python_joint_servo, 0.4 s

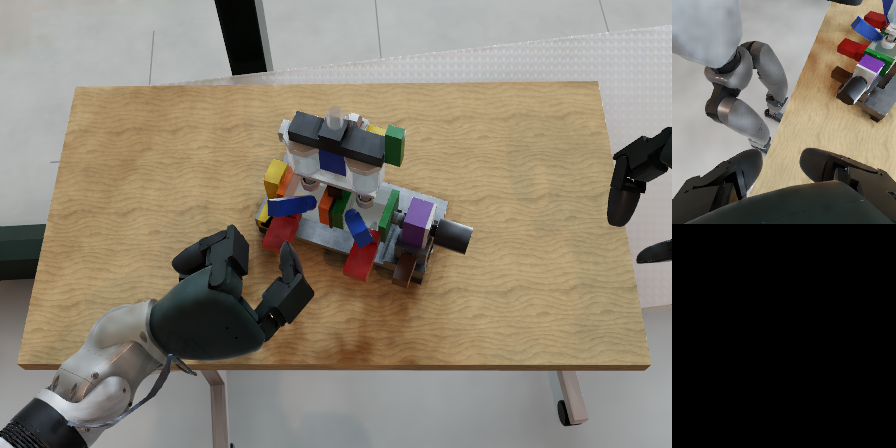R joints -72 -95 72 3 37 0 32, 278 -219 248, -34 59 -73, 92 36 -13, 29, tips -27 59 124, -24 94 121, -53 37 50. L joints -17 57 -38 -10 99 13 55, 293 89 188, 87 -33 -37, -25 -94 25, 41, tips 20 55 120, 22 104 118, 49 35 47. Camera 1 3 803, 46 3 -89, 1 -100 -3
right.servo_j([-1.255, -1.657, 1.256, 0.058, 0.647, 0.006, 0.562])
right.gripper.move(0.029)
right.move_thumb(-0.027, 0.059, 0.124)
right.move_index(-0.024, 0.094, 0.121)
right.move_middle(-0.053, 0.037, 0.050)
left.servo_j([-0.295, 0.992, -0.671, -0.182, 1.732, 0.234, 0.963])
left.gripper.move(0.041)
left.move_thumb(0.020, 0.055, 0.120)
left.move_index(0.022, 0.104, 0.118)
left.move_middle(0.049, 0.035, 0.047)

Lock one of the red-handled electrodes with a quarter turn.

right.gripper.move(0.035)
right.move_thumb(-0.026, 0.059, 0.124)
left.servo_j([-0.346, 0.748, -0.713, 0.266, 1.890, 0.462, 1.344])
left.gripper.move(0.047)
left.move_thumb(0.020, 0.056, 0.120)
left.move_middle(0.049, 0.035, 0.046)
